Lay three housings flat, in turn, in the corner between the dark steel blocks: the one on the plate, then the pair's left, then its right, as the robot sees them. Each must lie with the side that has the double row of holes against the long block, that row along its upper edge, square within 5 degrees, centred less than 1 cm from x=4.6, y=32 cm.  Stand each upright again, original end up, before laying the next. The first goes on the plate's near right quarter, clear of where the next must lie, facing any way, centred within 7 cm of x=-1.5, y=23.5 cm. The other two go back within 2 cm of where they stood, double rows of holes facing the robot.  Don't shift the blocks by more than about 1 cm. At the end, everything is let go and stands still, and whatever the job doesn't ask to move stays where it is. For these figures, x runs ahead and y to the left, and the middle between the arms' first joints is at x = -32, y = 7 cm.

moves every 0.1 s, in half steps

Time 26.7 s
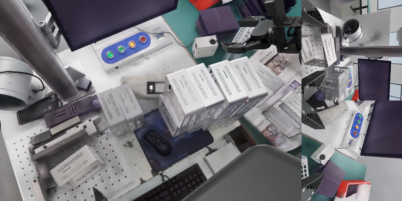C566 R562662382438560550561498579108e625635271 L445660256465526590593499537109e501607128

L500500500490508526460
L500500500480516553460
L500500500471522573460e425486477
L500502498467524585460e417482475
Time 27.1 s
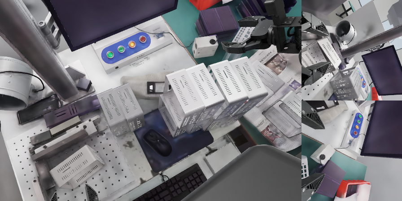C566 R562662382438560550561498579108e625635271 L445660256464526590587544522067e493606126

L508500502466528589462
L504500501464528586472
L502498500464526586484
L502498500466526587495
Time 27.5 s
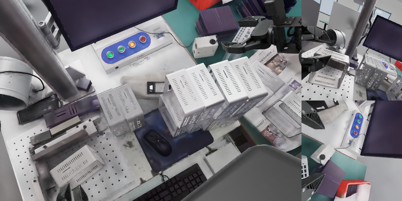C566 R562662382438560550561498579108e625635271 L445660256465526590541591490035e485604124

L504500501467526585500
L504502501466526587500
L502504498467524583500
L500504498468522579500
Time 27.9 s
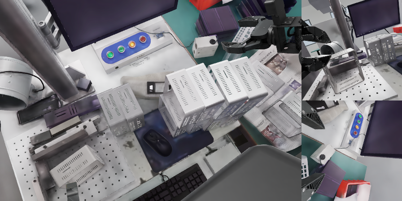C566 R562662382438560550561498579108e625635271 L445659256465526590475590464035e482603124

L494512490471520549500
L488522479469516520500
L486520478468516515500
L485518484467516517500
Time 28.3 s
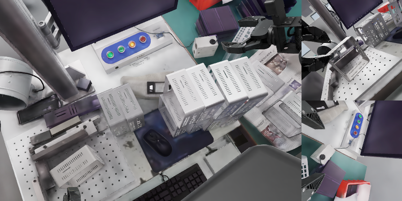C566 R562662382438560550561498579108e625635271 L443664252470541586454573449035e475598122

L487520487467516517500
L488518489467516517500
L488520489469514520500
L488518489471514520500
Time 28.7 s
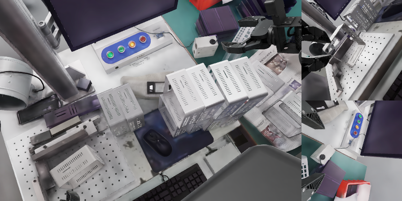C566 R562662382438560550561498579108e625635271 L440669249472557577441553439035e464595123

L489520493471512520500
L490518500473512521500
L493510505484510515500
L492508506489506514500
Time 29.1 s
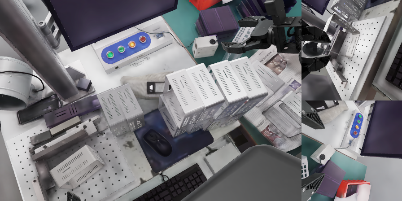C566 R562662382438560550561498579108e625635271 L438673248469566569431534436035e455596126

L493512505487504513500
L496510507487506513500e454516522
L497508505487506511500e456512523
L499504504482506518500
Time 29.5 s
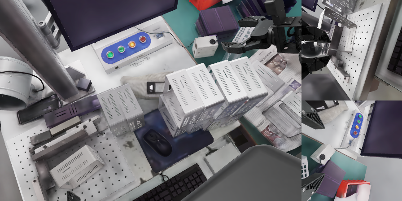C566 R562662382438560550561498579108e625635271 L436676248463570561427519435035e447600130

L497500503478506526500
L501496513485506521500
L499498514488506516500
L500500510494504509500e470514526
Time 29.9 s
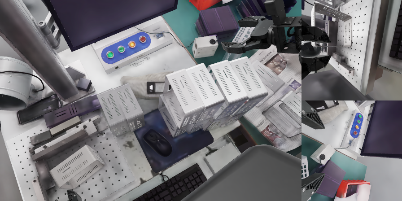C566 R562662382438560550561498579108e625635271 L436676249455571554423501436035e439605136

L503498507
hold
hold
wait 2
L493516515500502500500
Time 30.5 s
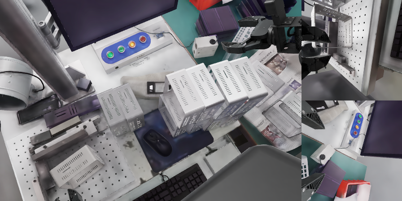C566 R562662382438560550561498579108e625635271 L436677250455571555423500436035e437606138

L485534529500504500500
L475544537
L473544537
L482528527
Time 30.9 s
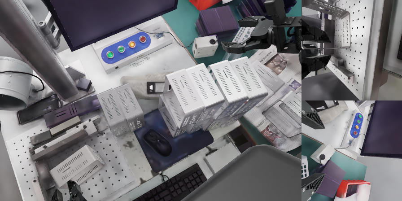C566 R562662382438560550561498579108e625635271 L431684256456571555422500438035e434612143

L485524521
L487526522
L488520516
L493512513
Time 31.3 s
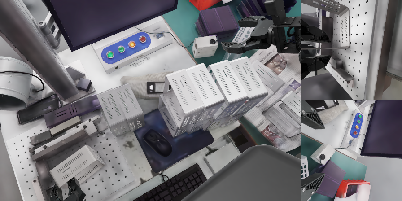C566 R562662382438560550561498579108e625635271 L429688260456571555422500438035e435617146

L494512509
L495508505500502500465
L498504502500502500465
L500502500500500500475
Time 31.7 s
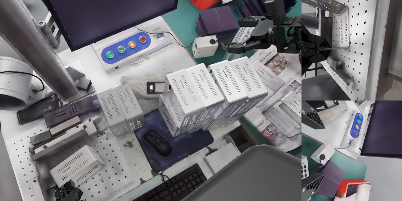C566 R562662382438560550561498579108e625635271 L428690261456571556421500438005e434618147

L500502500498500500494
hold
hold
hold
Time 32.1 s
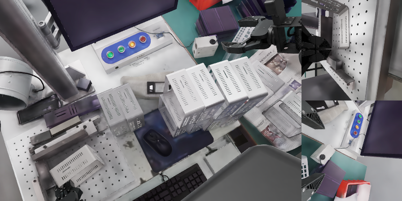C566 R562662382438560550561498579108e625635271 L428690261456571556421500438003e434618147

L500494498
L501484496
L501474496
L502466502
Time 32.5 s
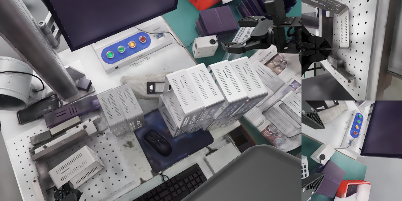C566 R562662382438560550561498579108e625635271 L428687260456572554421499438003e433616147

L501476504
L501488504
L502496502
L501494504
L501494504
L501494504
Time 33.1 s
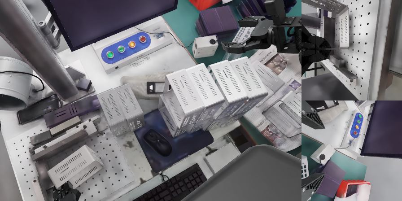C566 R562662382438560550561498579108e625635271 L429685260456571555421499438003e433615147

L499496504
L500496502
hold
hold
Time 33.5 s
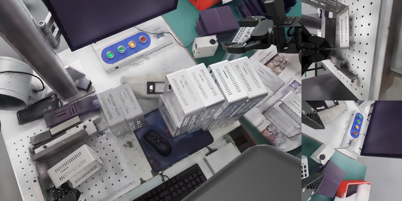C566 R562662382438560550561498579108e625635271 L429685260456571555421500438003e433615146

hold
hold
L503490495499494494498
L506480491499488485498
L508480494499484479498
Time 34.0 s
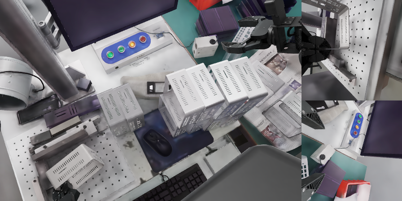C566 R562662382438560550561498579108e625635271 L430683259459575552425505434003e433615146

L508490494497478475498
L507494495498476473498
L507494497498478473498
L503494497496478472498
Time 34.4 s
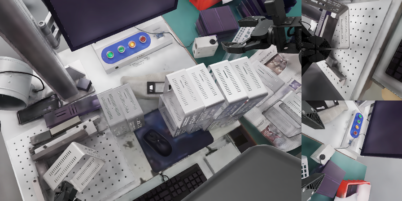C566 R562662382438560550561498579108e625635271 L433682257468585543439517422003e434617147

L503496497496478472498
L502496498496478472498
L505498497496476470498
L502498498496476470498
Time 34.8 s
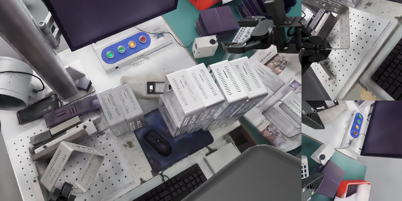C566 R562662382438560550561498579108e625635271 L435682255481592535458525413003e434619148

L504500499496478470498
L502502500496478472498
L504504501496478472498
L506506501496480470498
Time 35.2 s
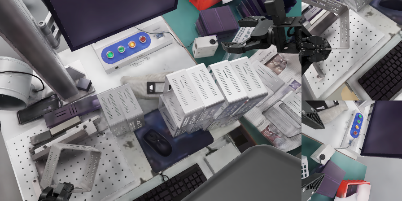C566 R562662382438560550561498579108e625635271 L437683255497595530478529407003e435622150

L508506502495480468498
L506508499494478470498
L508508500496478470498
L513510497494478470498
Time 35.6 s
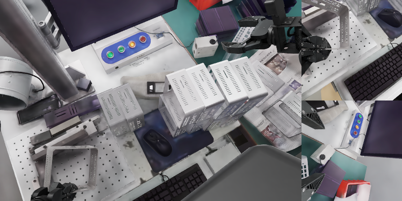C566 R562662382438560550561498579108e625635271 L440684254514595527499528404003e437626151

L511512496494478470498
L513514495495480468498
L514516493495480468498
L512516494494480470498
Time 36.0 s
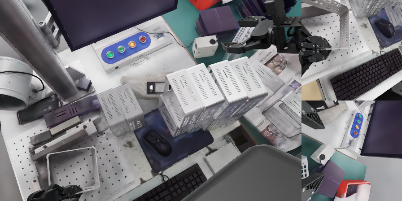C566 R562662382438560550561498579108e625635271 L443687253532591527519522404003e441629151

L514516493495480468498
L511518498495478468498
L505520503495478468498
L499518514497480469498
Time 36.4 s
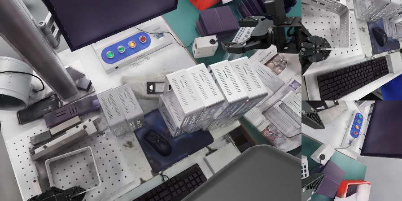C566 R562662382438560550561498579108e625635271 L445691253548583529537512408003e444633153

L491520523497482469498e490516528
L482522533496484470498e479516538
L473526537498486473498
L475522529500492482498
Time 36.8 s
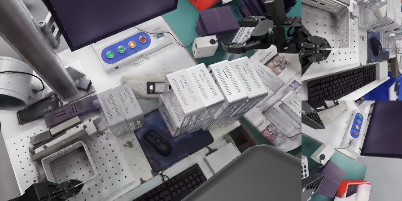C566 R562662382438560550561498579108e625635271 L441695258560572534548501412003e441636160

L481520520500496492498
L491512512
L496506507
L499502504502500498532
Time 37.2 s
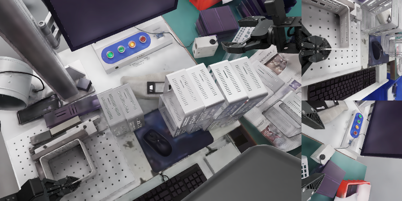C566 R562662382438560550561498579108e625635271 L439697260561571534549500413005e440638163

L502500502500500498532e492494498
L502502500500500500526e492494498
L500504498500500500510
L504502499
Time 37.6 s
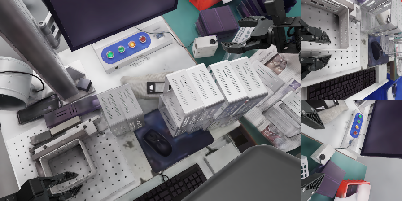C566 R562662382438560550561498579108e625635271 L439697261561571535549500413034e439637163

hold
hold
hold
L491490494
L482480490
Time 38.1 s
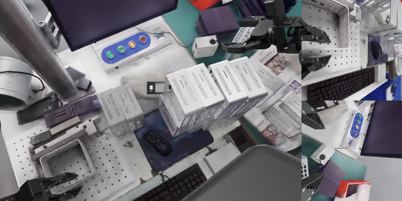C566 R562662382438560550561498579108e625635271 L438696260562570535549500413034e439636163

L471468485
L467464482
L469468485e476472486
L476474488e476470488
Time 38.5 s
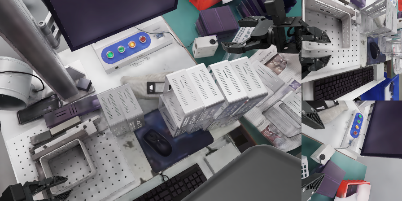C566 R562662382438560550561498579108e625635271 L432690257562570535550500413034e436633161

L487486493
L497496497
hold
hold
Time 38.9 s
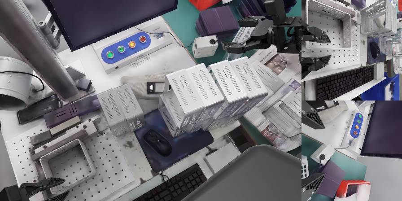C566 R562662382438560550561498579108e625635271 L431689256562571535550500413034e435631160

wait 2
L514514509
L527530516
L537536519
L531532515
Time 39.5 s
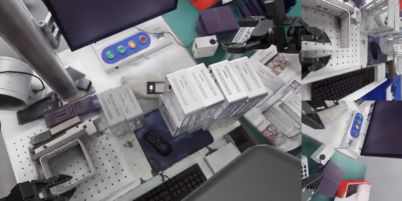C566 R562662382438560550561498579108e625635271 L436694259561571535549500413034e436633161

L518520510
L511514507
L508514508
L507510504500500500466
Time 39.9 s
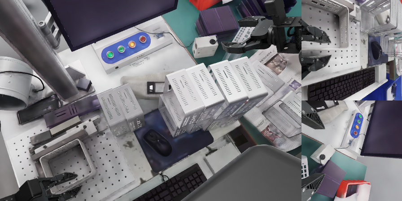C566 R562662382438560550561498579108e625635271 L439697260562571535549500413030e437635162

L504504501500500500466
L500502500500500500476
L500502500500500500494
hold
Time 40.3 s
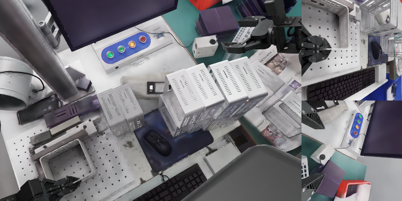C566 R562662382438560550561498579108e625635271 L439697260562571535549500413003e437635162

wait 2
L504494499
L509484498
L511474496
L511470496
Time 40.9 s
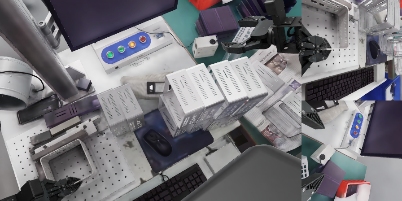C566 R562662382438560550561498579108e625635271 L441694260562571535550500413003e438634161

L507480497
L502490500
L500496500
L500496502
L500496502
L500496502
L500496502
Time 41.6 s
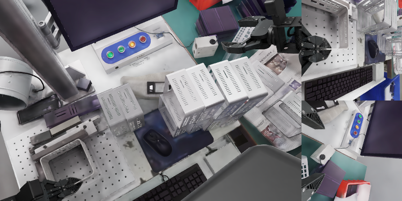C566 R562662382438560550561498579108e625635271 L441693259562571535549500413003e438633159

hold
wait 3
L504490493505504507498
L510478484511508515498
L511482480518512522498
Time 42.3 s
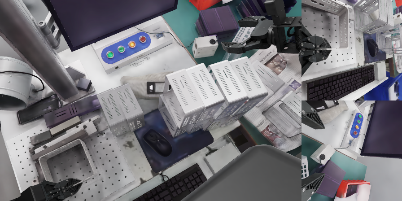C566 R562662382438560550561498579108e625635271 L442689258557573537546509411003e439632156

L508490481521516527498
L507494485521518527498
L508496492521520525498
L511498498521522525498
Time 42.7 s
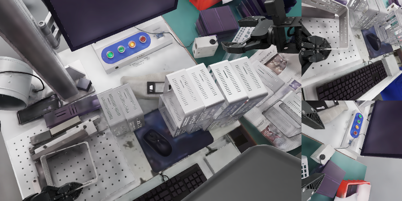C566 R562662382438560550561498579108e625635271 L443688256548577542529531410003e441629151

L512498503521522525498
L513498507521522523498
L512500509522524521498
L512500511520524521498
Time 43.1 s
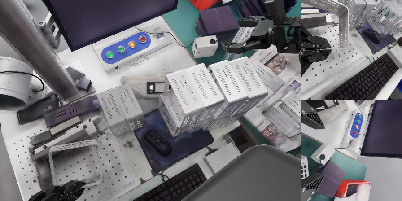C566 R562662382438560550561498579108e625635271 L445687258542578547507549413003e441628149

L511502513520524521498
L515500516520526521498
L515502516520526521498
L513500517520528519498
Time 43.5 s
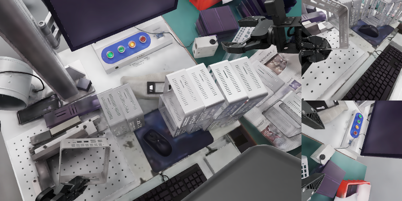C566 R562662382438560550561498579108e625635271 L448687262539577551482561422003e440628151

L513500517520528519498e480498514
L509500516520528519498
L513500515518528518498
L511500517518528518498
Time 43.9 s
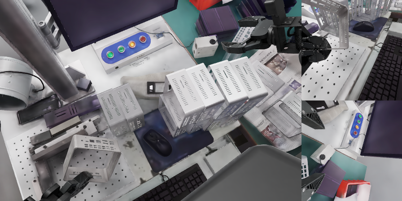C566 R562662382438560550561498579108e625635271 L450687265539575554458566438003e436628154

L511496517521528517498
L509498516521530517498
L509498516519530517498
L509496516519528517498
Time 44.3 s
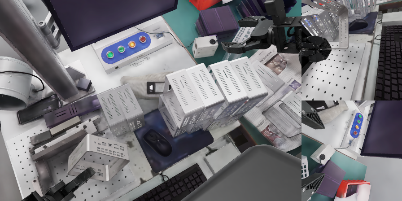C566 R562662382438560550561498579108e625635271 L451686268541572556438567459003e434630159

L509494516519528517498
L513494515519530517498
L511494517519530517498
L513494517519532517498
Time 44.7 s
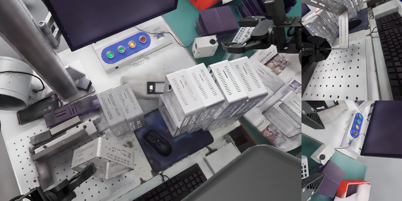C566 R562662382438560550561498579108e625635271 L453686271544570556423562483003e432631162

L513492517519532517498
L511494515517532516498
L511496513517532516498
L511496513517532514498
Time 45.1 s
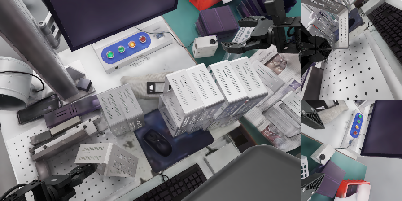C566 R562662382438560550561498579108e625635271 L454685274548568555415552510003e428628165

L513496513517532514498
L511498513517534516498
L512498511515534516498
L510500512515534514498
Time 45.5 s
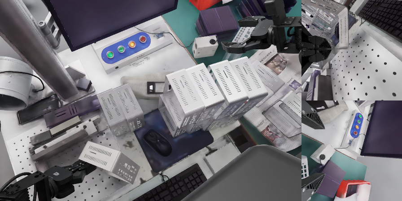C566 R562662382438560550561498579108e625635271 L456684277553568551415539536003e422623168

L509500514517534514498
L508502512515532516498
L508502510515532514498
L507502514515534514498
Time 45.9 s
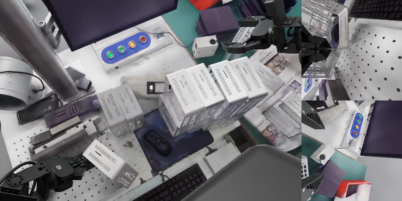C566 R562662382438560550561498579108e625635271 L457683280557568546424524560003e419620171

L506506512513534513498
L505506513515534514498
L503508513515532516498
L505514513513532513498
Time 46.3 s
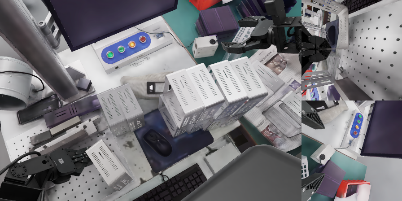C566 R562662382438560550561498579108e625635271 L457684283560570539439509579003e417620176

L505516513512530511498
L502514509506518508498
L501512504503508503498
L502514502504506501498
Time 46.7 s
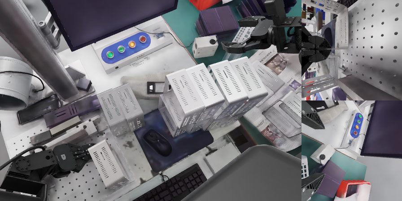C566 R562662382438560550561498579108e625635271 L457687285561571536449501586003e417622179

L502518500502506502498
L504518499502506502498
L504512501e492492506
L502510498e490488506
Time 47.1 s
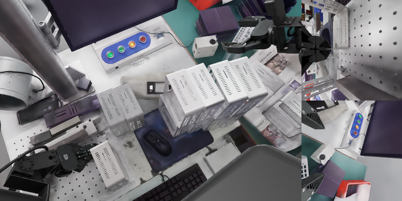C566 R562662382438560550561498579108e625635271 L458689285561571535451500587003e417622180

L498506498
L500504498
L500504498
L500504498
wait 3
L500502498498500500532
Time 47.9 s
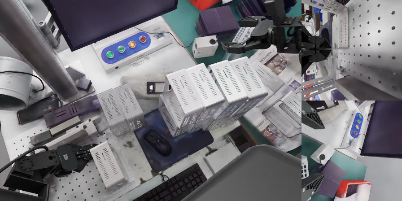C566 R562662382438560550561498579108e625635271 L458690285561571534451500587005e417621180

L500502498498500500532
L500500500500500500526
L500500500500500500510
hold
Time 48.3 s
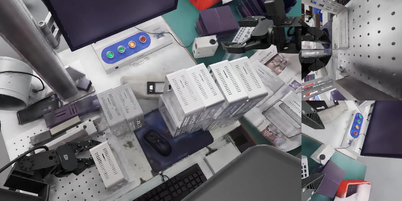C566 R562662382438560550561498579108e625635271 L458690285562571534451500587034e416621180

hold
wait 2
L485492493
L472482486
L452472477
